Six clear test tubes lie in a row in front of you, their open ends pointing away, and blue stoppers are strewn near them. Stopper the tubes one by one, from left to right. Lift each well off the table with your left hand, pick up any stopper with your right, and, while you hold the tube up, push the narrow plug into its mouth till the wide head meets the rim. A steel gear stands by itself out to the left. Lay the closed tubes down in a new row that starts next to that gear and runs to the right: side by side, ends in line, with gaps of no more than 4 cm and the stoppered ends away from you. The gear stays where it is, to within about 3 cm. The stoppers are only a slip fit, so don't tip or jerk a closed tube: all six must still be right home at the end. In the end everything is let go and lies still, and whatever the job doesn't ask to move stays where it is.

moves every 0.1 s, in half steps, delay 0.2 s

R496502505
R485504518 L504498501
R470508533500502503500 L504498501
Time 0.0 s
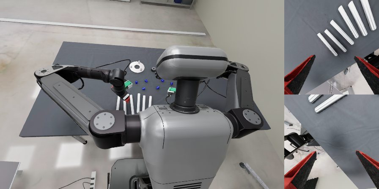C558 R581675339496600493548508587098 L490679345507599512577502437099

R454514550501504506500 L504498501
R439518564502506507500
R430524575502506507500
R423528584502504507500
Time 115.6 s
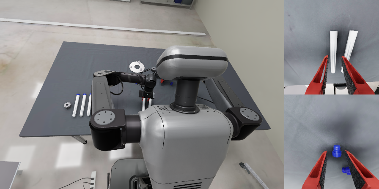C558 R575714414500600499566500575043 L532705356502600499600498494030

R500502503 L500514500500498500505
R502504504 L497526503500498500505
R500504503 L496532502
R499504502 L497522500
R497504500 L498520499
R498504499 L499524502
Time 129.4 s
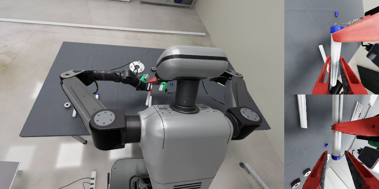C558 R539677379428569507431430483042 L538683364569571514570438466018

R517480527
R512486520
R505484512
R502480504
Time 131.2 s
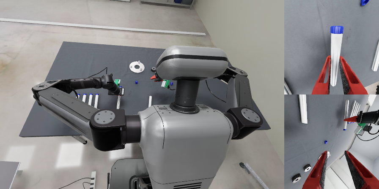C558 R542672382428569507431430484042 L479704360519596521598481496018

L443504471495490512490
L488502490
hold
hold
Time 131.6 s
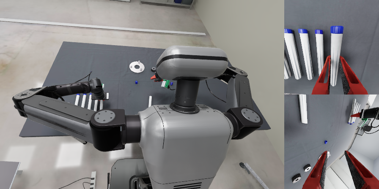C558 R542672382428569507431430484042 L454707351498599517600501510018

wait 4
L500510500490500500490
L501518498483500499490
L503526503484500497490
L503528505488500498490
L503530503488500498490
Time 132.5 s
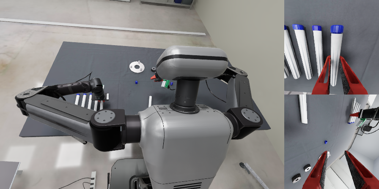C558 R542672382428569507431430484042 L454710350499600510599500510019

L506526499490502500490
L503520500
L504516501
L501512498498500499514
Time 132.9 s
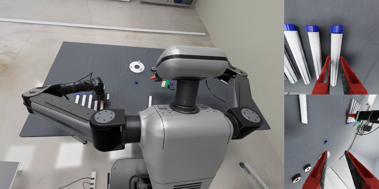C558 R542672382428569507431430484042 L454714351499600503599501510019

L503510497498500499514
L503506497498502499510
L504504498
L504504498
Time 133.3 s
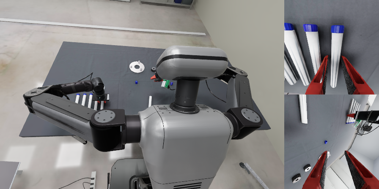C558 R542672382428569507431430484042 L454716350499600502599501511030

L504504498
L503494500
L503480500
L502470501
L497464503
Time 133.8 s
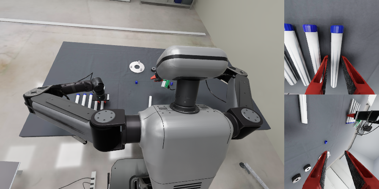C558 R542672382428569507431430484042 L454715350499600502600501510030

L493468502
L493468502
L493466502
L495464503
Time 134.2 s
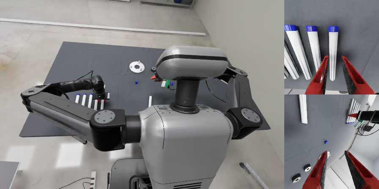C558 R542672382428569507431430484042 L456710350500600502600499509030

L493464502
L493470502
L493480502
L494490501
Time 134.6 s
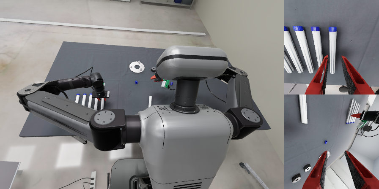C558 R542672382428569507431430484042 L456705350501600502600499508030

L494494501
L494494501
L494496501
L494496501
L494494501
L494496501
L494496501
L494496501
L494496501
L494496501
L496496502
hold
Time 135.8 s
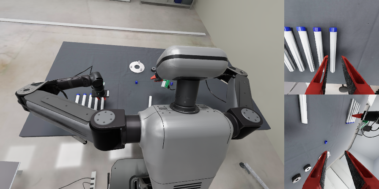C558 R542672382428569507431430484042 L455704351500600502600500509030

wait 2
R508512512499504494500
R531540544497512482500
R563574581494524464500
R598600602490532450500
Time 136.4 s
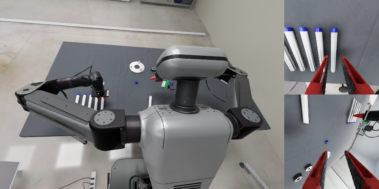C558 R544674384431572508428432486042 L455703351500600502600500509030

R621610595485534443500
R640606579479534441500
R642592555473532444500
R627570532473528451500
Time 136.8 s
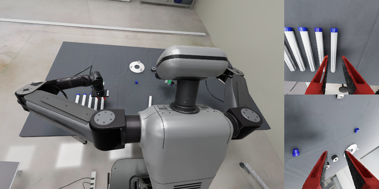C558 R567693404464592514408463510042 L455703351500600502600500509030

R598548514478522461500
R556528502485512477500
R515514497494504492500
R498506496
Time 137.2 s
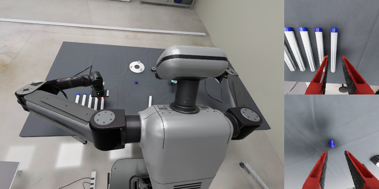C558 R592705411497600502405497531042 L455703351500600502600500509030

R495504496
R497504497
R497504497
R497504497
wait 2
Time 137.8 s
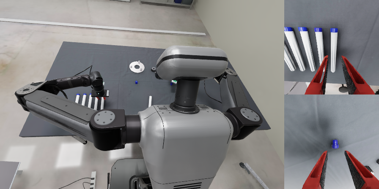C558 R593706411499600500405499532042 L455703351500600502600500509030

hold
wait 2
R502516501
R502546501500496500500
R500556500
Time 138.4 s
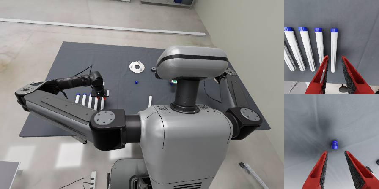C558 R593706411499600500405499532042 L455703351500600502600500509030

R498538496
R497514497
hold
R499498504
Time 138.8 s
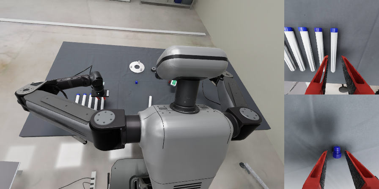C558 R593714410500600499405500531042 L455703351500600502600500509030

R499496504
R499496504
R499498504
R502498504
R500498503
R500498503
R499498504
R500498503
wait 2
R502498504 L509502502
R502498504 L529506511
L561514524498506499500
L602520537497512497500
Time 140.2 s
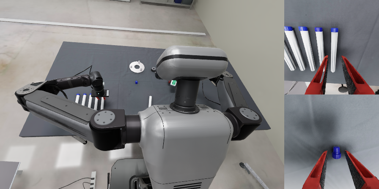C558 R593714410500600499405500531042 L455703351500600502599500511030

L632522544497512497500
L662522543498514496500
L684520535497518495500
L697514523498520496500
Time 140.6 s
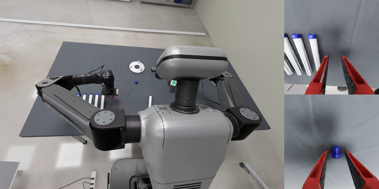C558 R593714410499600500405500530042 L473706357500600500600500508030

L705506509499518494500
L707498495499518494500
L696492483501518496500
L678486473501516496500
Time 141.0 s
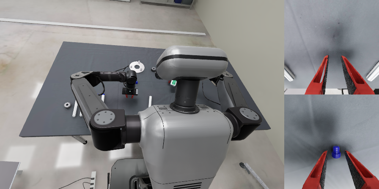C558 R593714410499600500405500530042 L507708362501600498600499500030

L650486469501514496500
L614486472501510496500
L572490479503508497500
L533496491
